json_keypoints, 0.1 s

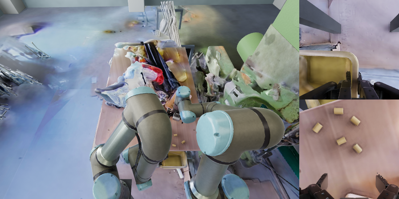R 451 -91 87, 2 2 -100, 31 95 3, 87. L 219 21 -44, 0 -24 -97, 0 97 -24, 12. Camera -118 79 1039, 62 1 -78, 0 -100 -1
{"right": {"points": [448.1, -94.2, 206.7, 433.8, -142.4, 85.2, 467.6, -40.5, 88.3]}, "left": {"points": [218.8, 49.2, 72.9, 218.7, 36.4, -47.5, 218.7, 5.1, -39.8]}}

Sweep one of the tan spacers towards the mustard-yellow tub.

{"right": {"points": [436.8, -72.6, 180.9, 419.0, -123.1, 60.8, 454.8, -21.8, 61.0]}, "left": {"points": [218.9, 49.5, 72.8, 218.8, 30.8, -46.1, 218.7, 11.1, -41.3]}}
